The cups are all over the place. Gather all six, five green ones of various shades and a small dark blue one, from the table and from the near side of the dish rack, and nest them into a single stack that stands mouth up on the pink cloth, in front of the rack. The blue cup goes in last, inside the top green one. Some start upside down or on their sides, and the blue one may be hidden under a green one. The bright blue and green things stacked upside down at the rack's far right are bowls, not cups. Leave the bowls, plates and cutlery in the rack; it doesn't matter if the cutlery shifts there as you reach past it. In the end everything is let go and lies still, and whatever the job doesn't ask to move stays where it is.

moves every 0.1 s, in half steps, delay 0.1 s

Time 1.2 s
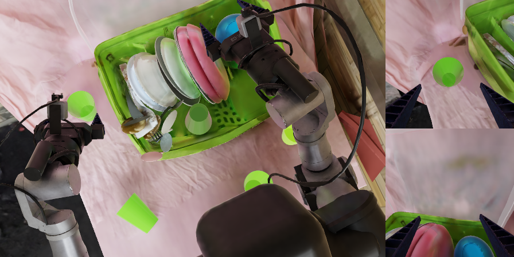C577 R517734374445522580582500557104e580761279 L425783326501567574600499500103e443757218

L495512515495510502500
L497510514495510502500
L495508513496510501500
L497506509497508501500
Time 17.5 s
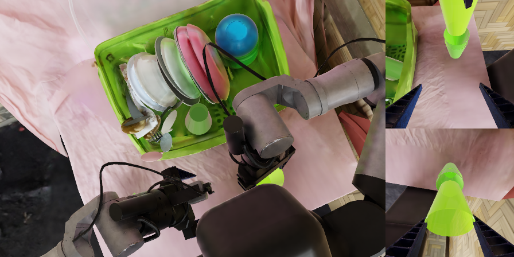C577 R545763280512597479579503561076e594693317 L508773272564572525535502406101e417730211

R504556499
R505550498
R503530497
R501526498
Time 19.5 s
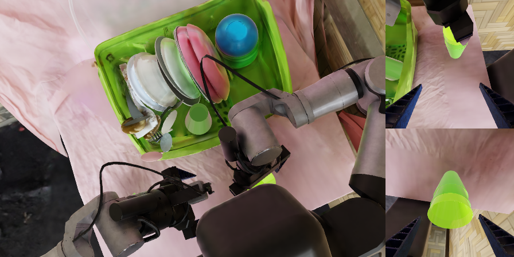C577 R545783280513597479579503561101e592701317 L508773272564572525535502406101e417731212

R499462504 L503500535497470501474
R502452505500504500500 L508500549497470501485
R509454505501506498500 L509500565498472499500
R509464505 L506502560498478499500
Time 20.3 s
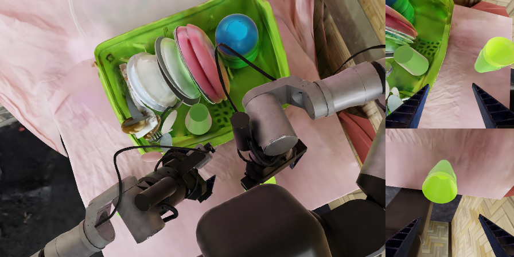C577 R552767281515596477582501557101e601692314 L510774293551574544566499425076e426738225

R555458507499508497500 L502506573497466501500e549526547
R545470505499508497500 L503506565497466501500e552526544
R534478501498508495500 L503504558497464501500
R525484500498508495500 L500506553497464501500
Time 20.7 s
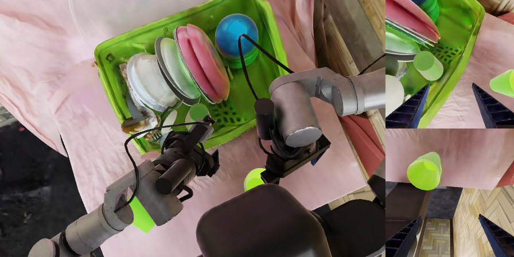C577 R562759282515596475585500552101e611685309 L509775308538575554582499443076e435742234

R521488501499508497500 L500506549497468501500
R512494502 L500506530497480501500
R506498500 L501504522497478501500
L496506522497470501500
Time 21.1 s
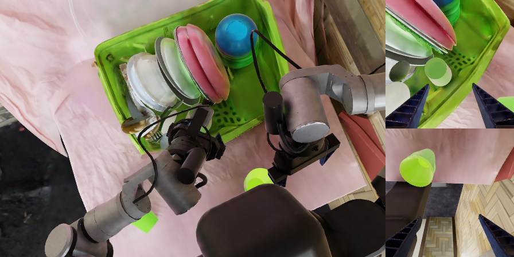C577 R566757282516595474587499549101e615684306 L509776316526576560592499462076e443744241

L501504522497466501500
L498504516496466501500
Re496488499 L499504515496466501500
Re496486499 L497504516497466503500e532478537
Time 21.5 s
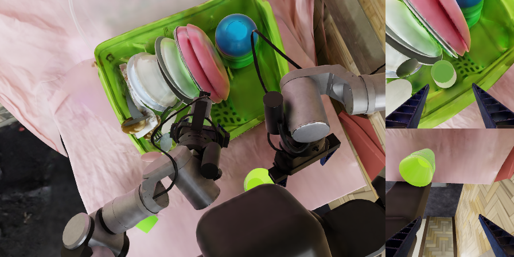C577 R566757282516595473587499549101e615683306 L508777320508578562599498489076e451744247

L501504509497480501500e508470532
L499502508499484504500
L493504508499476504500
L499502508499478502500
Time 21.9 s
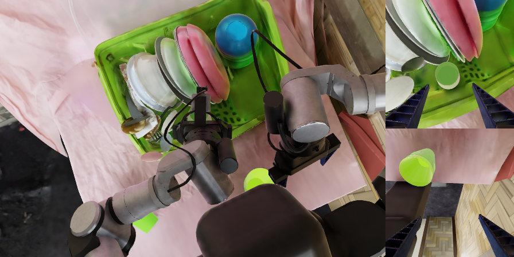C577 R566757282516595474587499549101e615682305 L507777322497579562600499506076e456740252

L495504509497478501500e512468527
L493506508497472501500e511462534
L490502509499478504500
L499502504499492502500
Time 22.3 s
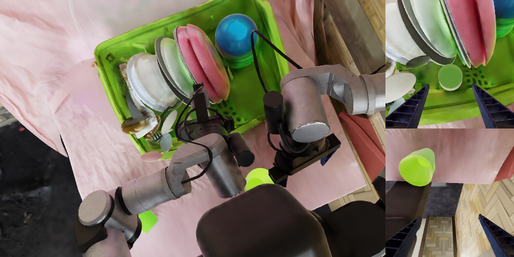C577 R566757282516595474587499549101e615682305 L506778323487580559598500521076e459737256

hold
hold
hold
L500514506504500501500
L498528512508500501500
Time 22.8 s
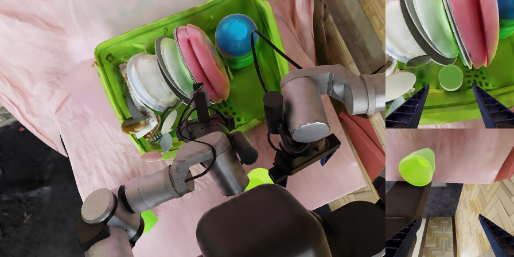C577 R566757282516595474587499549101e615682305 L506779324486579559597500523076e460737257

L495548515508500501500
L491558518508500503500e486498497
L492550512e488488504
L492530512
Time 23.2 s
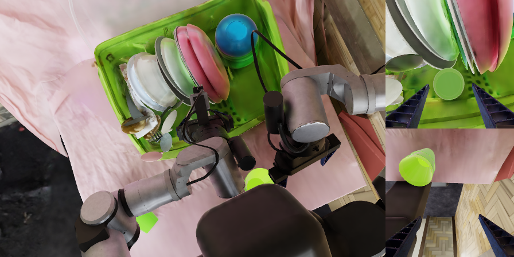C577 R566757282516595474587499549101e615682305 L506787327485575564597499523076e459738255

L497514508500500500465
L497506501500498500465
L500502500500500500478
L501504498500500500485e495488507
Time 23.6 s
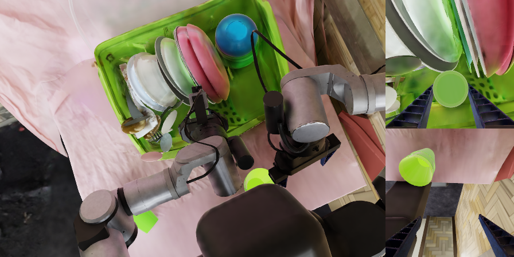C577 R566757282516595474587499549101e615682305 L505790329485575564597499524057e458737256

L503484491500500500485e494480511
L504464482499500502485
L505440485
L507428487
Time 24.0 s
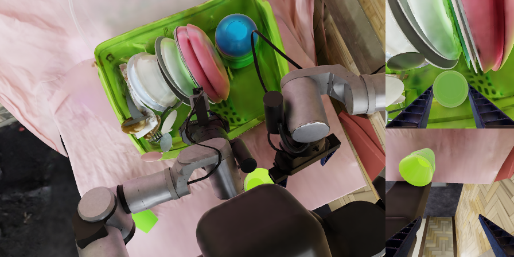C577 R566757282516595474587499549101e615682305 L505786326484575564597501524057e457734257

L505446493e489456519
Re496490501 L505446493e488448521
Re496488501 L501434492
L504440495
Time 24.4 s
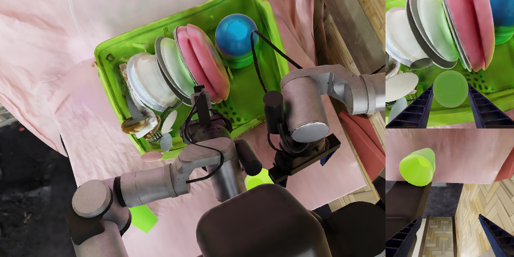C577 R566757282516595474587499549101e615681305 L506772324484576564597500524057e456726261

R486494504498516499500 L504456489501498490490
R473488505496532499500 L503462480498496480490e465458503
R461484509498536499500 L502466477496494469490e450458493
R456484510500536500500 L499468478497494467490
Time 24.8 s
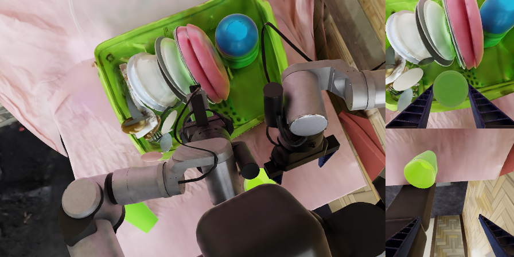C577 R562755283512594469595498532101e614681305 L507764320493578562596488526056e451722261

R455482512499536502500 L499478472496492463490
R455482512497536501500 L500482470496490463490
R455482512497538501500 L498486470496490463490e443498463
R455482512499538502500 L500486470494492462490e441496458
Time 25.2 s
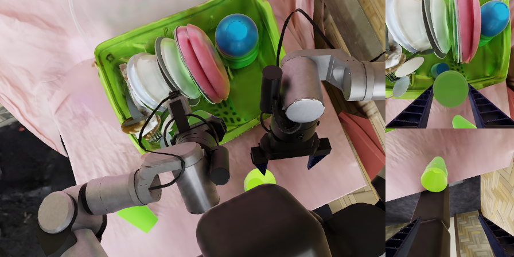C577 R554752284504594466600499509101e613680306 L507761315508580560589467532056e442722255

R455482512500536500500 L496486469496492464490
R455480514500536500500 L497488467494490462490
R455480512497536501500 L497490465494492462490
R457482512497536501500 L496490469494492462490
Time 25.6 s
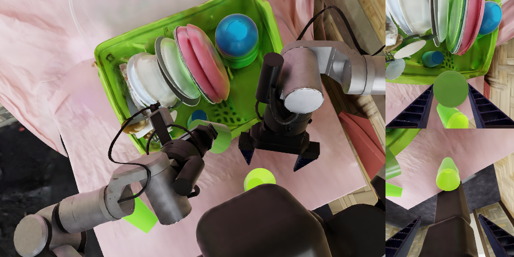C577 R545748286495594465598498482101e612679306 L506758309526577558575446539056e431725245

R457482512499536502500 L497492467494490462490
R455482512500538500500 L495492466494490464490
R455482512500538500500 L496494464494492464490
R455480512499536502500 L495492466494490462490
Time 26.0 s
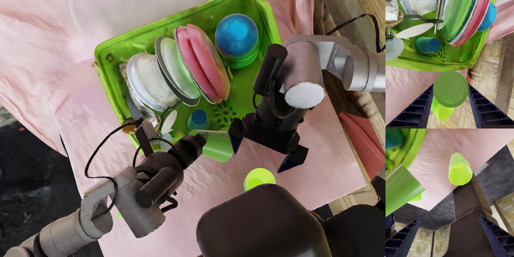C577 R537745288486593466590498456101e612678306 L506757303542570557556430545056e425732230

R464484511497536501500 L495494466494490462490
R471488509498536499500 L495494466494490462490e496534409
R480492508500536500500 L496498475494492464490e504534417
R485494505500536500500 L498498482494492464490
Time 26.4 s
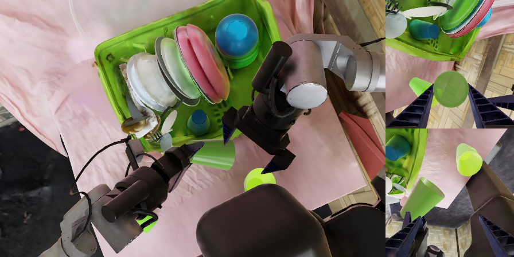C577 R529741290476592470572497431101e613677305 L505755295558557558529419550056e422739211

R490496505500536500500 L496498488494490462490
R490496505500536500500 L496500488493490461490
R490496505500536500500 L496500488492490463490
R488496504499536502500 L495500490492490463490
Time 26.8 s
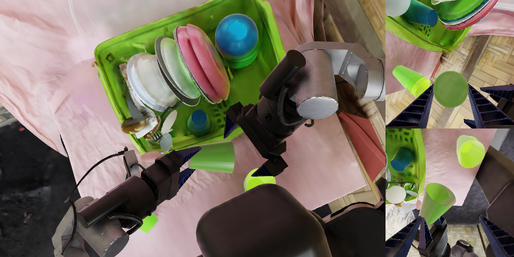C577 R527741290470592476554495416101e616675302 L505754293567544560507416554056e425743198

R488496504499536502500 L496500488493490461490
R490496505500536500500 L496500488493490461490
R490496505500534500500 L498498489492490463490
R488494504500532500500 L497498490494490464490
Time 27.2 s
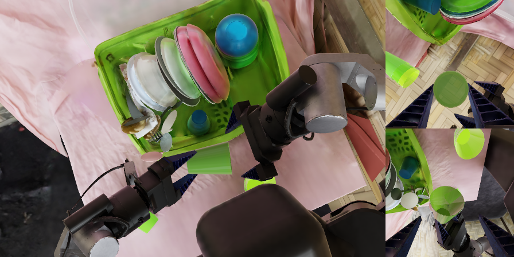C577 R525740291464592484529494404101e619674299 L504754291573528563481420557056e430747187

R492496504500520500500 L498498495495494477490
R497498501 L498500495493494476490
L499494491496494469490e549528469
L498500493495494477490e541522474
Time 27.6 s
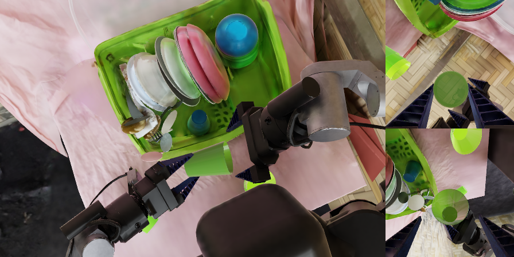C577 R524739291463592488517494402101e620673298 L504753289574515565464427558056e436750181

L498500499497496490490
hold
hold
hold
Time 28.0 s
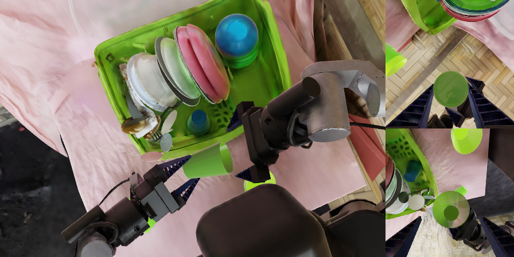C577 R524739291463592488517494402101e620673298 L504753288574511567458430558056e441753178

hold
R492510497499500504500
R487520495495500507500
R482534490494502506500
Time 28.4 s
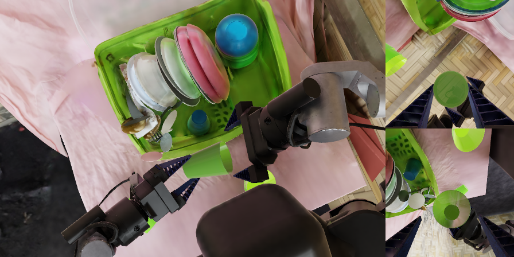C577 R522740291461591488517494402101e620673298 L504753288573511567457431558056e440753178

R477540488494502506500
R481534487
R488524492
R493512495500500500460
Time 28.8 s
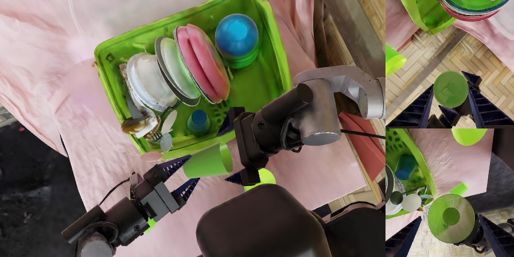C577 R518747290457589486517492402101e618675300 L504753288574511567457431558056e440753178

R498506495500500500460
R499502497498500499471
R499502497498500499483
R501502498498500499484 L501500498500502500533
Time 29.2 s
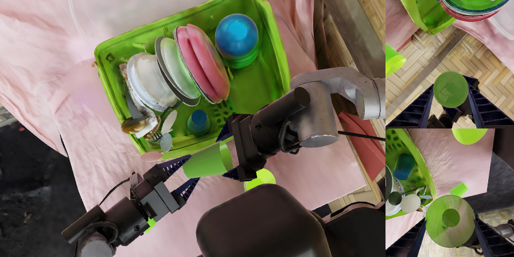C577 R518747290457589486517492402076e617675301 L504753289573511567457431558056e440753178

R501502498498500499484 L501500498500502500533
L484504492500500500524
L469506485499498502506
R510498501505498487490 L464508481
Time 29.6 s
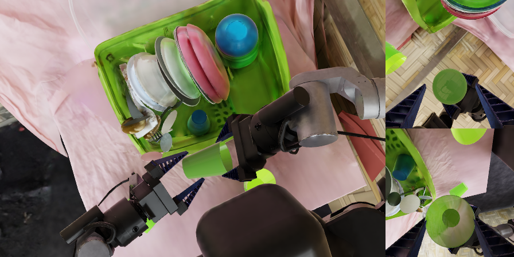C577 R518748289457589485517492402076e616675302 L502753287574510566457431558087e441752177

R520494503507496473490 L466506482
R527488501511494470490 L472506484
R531488496510494472490 L474508489
R520492497506496483490 L484506492
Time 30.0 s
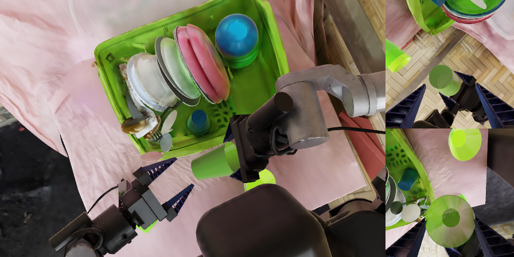C577 R523747289475596488518493402076e610673305 L497753284574511567457431558088e441750173

R513494498506496483490 L492506497
R516494497507496473490 L498504499
R515494495509494469490
R514494496510494472490
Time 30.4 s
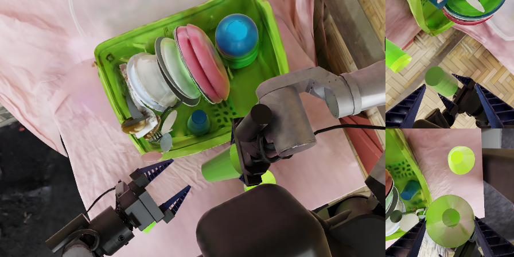C577 R527746288492599492520494402076e601671309 L495754283573511567457431558088e441750172

R509496499506496483490
R508496501505496485490e459504513
R513498500505496479490e449506514
R508498496505496480490
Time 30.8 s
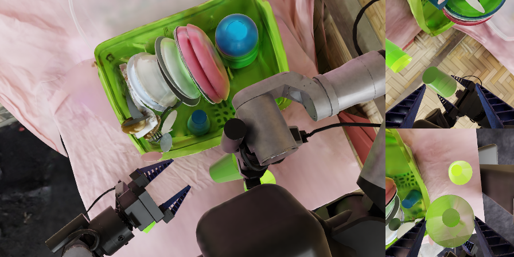C577 R530746288508600497522495403076e590669311 L495754283573511567457431558088e441750172

R508496496507498481490
R511496498508496477490
R509496499505496479490
R504498499503498491490
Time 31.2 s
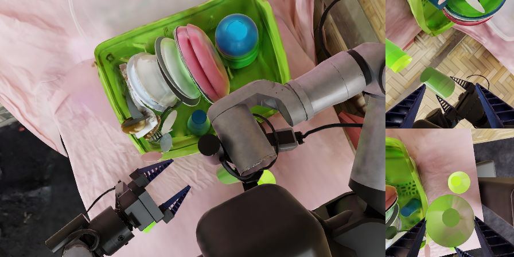C577 R532746287523597502524496403076e580668312 L495754283573511567457431558088e441750172

hold
hold
hold
hold
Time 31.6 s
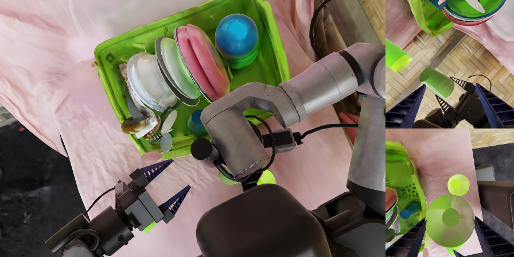C577 R532746286526597502524496403076e576668312 L495754283573511567457431558088e441750172

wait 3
R515502495505500487490 L498500499500500500515
R529504489510500472490 L498500499500500500515
R545518480511498468490 L489510494497508509509
R553532476512498472490 L481520487493516521500
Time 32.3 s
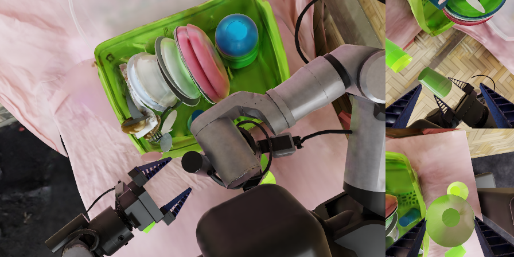C577 R536746285537593507524498403076e571668312 L495755283574512566459431559102e440749172

R546530478507498479490 L479516493493512519500
R531530485507496479490 L468524489494512517500
R524536487508498477490 L454540480493514519500
R524536487508498477490 L449542482493512519500
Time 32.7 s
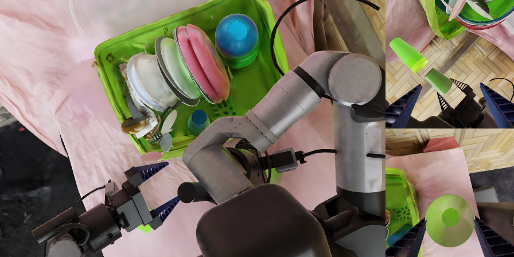C577 R544753281551585514525501403076e561669311 L490760280578526557475429566103e432744176

R515536495506500483490 L451542483491512518500
R507538498503500486490 L448544484493514519500
R503540499503500486490 L445544483493514519500
R503544499503500492490 L445546481489516524500
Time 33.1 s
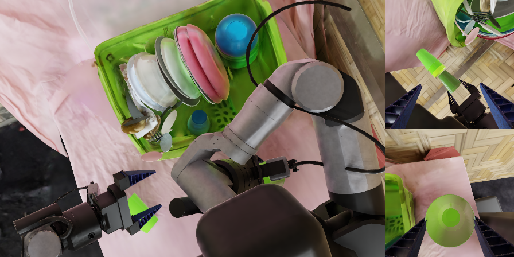C577 R546760280560578517525502403076e551675309 L480769275579539547492431572103e427740179

R503550499 L447548481488518528500
R503532497 L467528491494512517500e486492523
R503528497 L471526492494512517500
R500534500 L464536487489518524500
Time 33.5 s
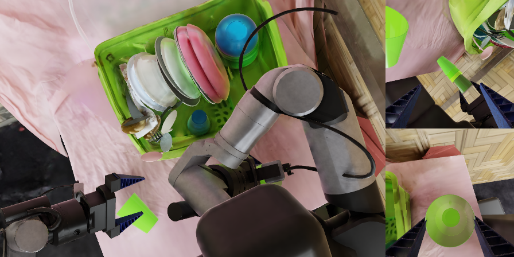C577 R547768280562577518526503403076e546680309 L471777272576554536510436576103e422736184

R503536499 L460538488487520529500
R503532497 L464534487488520528500
R503528497e489510496 L474526491488522528500
R501524498e491508497 L479520495487522529500
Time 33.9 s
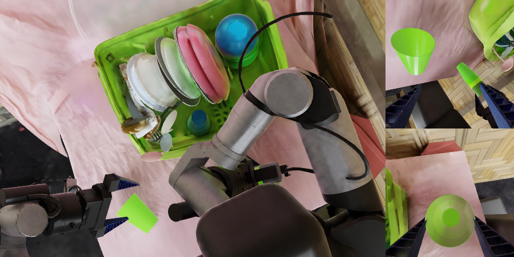C577 R547775280562577518525502403076e544684309 L463785269568571520533447578103e418732192

R499512502 L484516497487522529500
R500504500 L485516495488522528500
R503502499498500499526 L487514495488522528500
R503502499498500499526 L489514496488520528500
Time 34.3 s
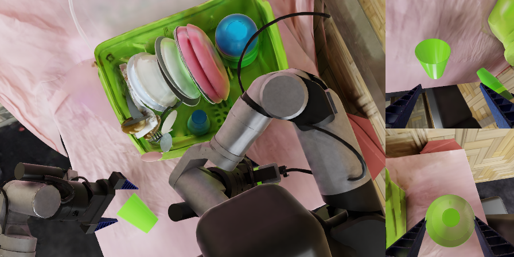C577 R546777280562577518525502403079e543684309 L459789267553585503555464575103e416729203

R497482497500500500519 L496506501494512517500
R492462497 L504500501499504504500
R492458504490492511500
R497464508479484522500 Le492484504
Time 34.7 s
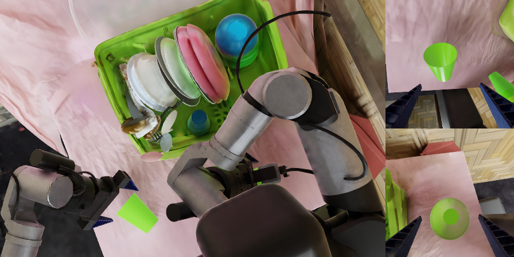C577 R546771280560579517527500404100e549681310 L458790267544590496563472573103e415728208

R514458522479484524500 Le492482504
R522454529482486521500
R522458529485490518500
R520470522483486519500
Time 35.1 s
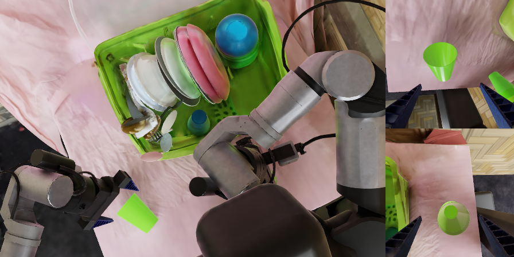C577 R548764285546588511537492407100e567675314 L458790267544590496563472573103e415726209

R519480519481484523500
R513490511488492515500
R509492510486490516500
R507492509479484522500 Le495486502
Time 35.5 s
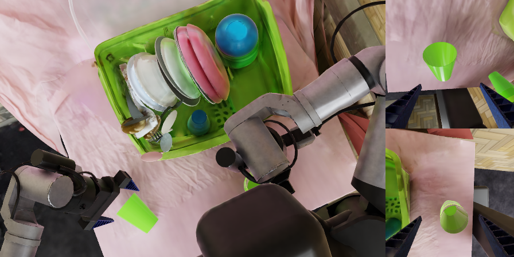C577 R551760288534594505547487413100e587673313 L458790267544589496563472573103e415726209

R509496505486492514500 Le495486502
R507498505487494512500
R507496505484490516500
R508496507486492516500
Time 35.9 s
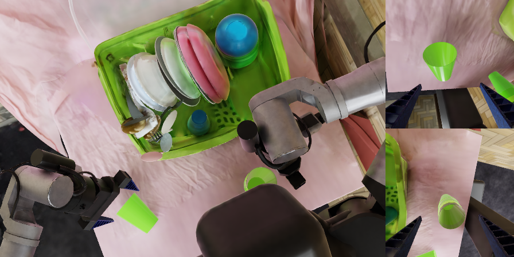C577 R553759290522597496556484419100e601674310 L458790267544590496563472573103e414724209

R503498503492494510500
R503498503490494511500
R504496506486490516500
R507496509484492516500
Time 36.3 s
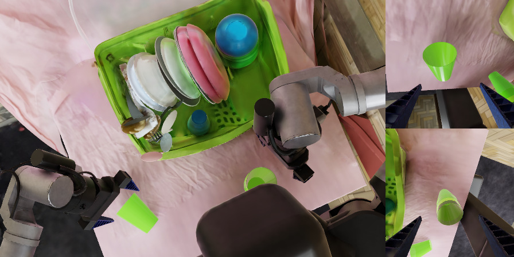C577 R554759291513598489563483424100e610675306 L458790267544589496563472573103e414724209

R505498504490496509500
hold
hold
hold
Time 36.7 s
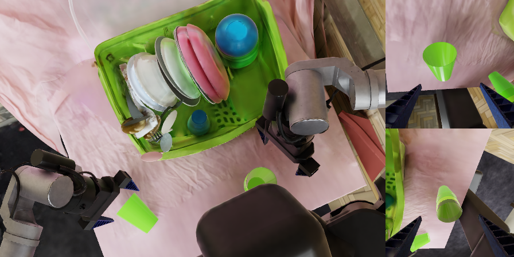C577 R554758292508598484566483427100e615676303 L458790267544589496563472573103e414724209

hold
L500516500
L500530500498502499500
L501554498497502497500
L501568498
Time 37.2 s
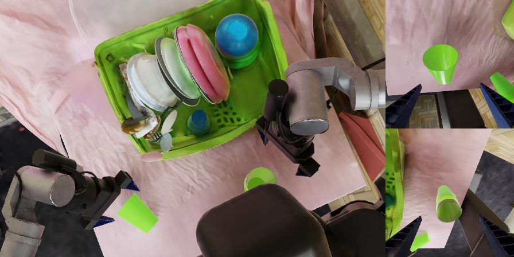C577 R554758292508598484566483427100e615676303 L458795267545589495564472571103e415727209

L501554496
L503548497496500499500
L500554500497500497500
L501548498
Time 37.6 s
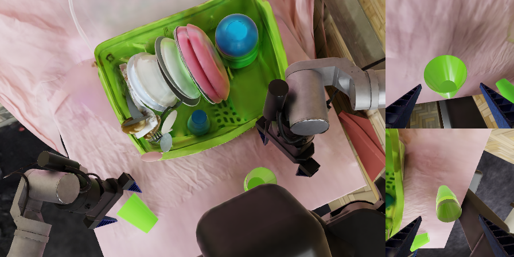C577 R554758292508598484566483427100e615676303 L459805267546589494564472571103e417731210

L499534497
L501516498498500499460
L501508498498500499460
L500504500498500499470
